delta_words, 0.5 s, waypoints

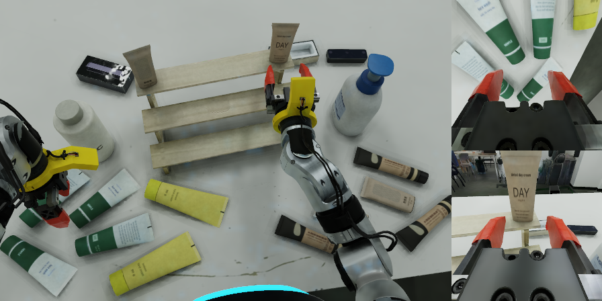R 105 492 378, -5 6 100, 100 0 5, 49. L -261 548 150, 7 97 -24, 30 -25 -92, 56. Camera 639, 0 91 41, 100 0 0

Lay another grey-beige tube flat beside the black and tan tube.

R left 6 up 10 tipaway 2 ccw 1 open 1 L right 0 tipaway 0 close 1
